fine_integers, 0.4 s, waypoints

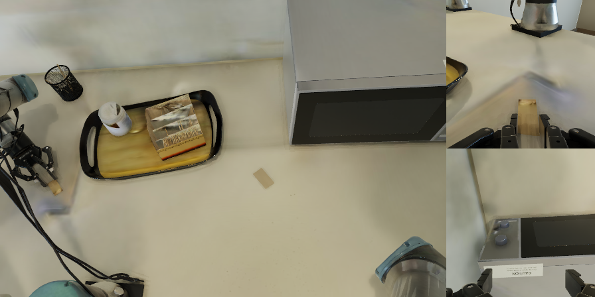R 368 -459 430, 47 0 -88, 3 100 1, 87. L 361 673 14, -58 -58 -57, -71 71 0, 30. Camera 7 0 876, 47 13 -87, 6 -99 -11
36809,-45942,43022,390,26485,36,8738,36104,67254,1421,8421,-20399,4465,2995

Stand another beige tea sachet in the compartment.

36810,-45942,43026,390,26484,36,8749,36124,67212,1438,8431,-20389,4435,30
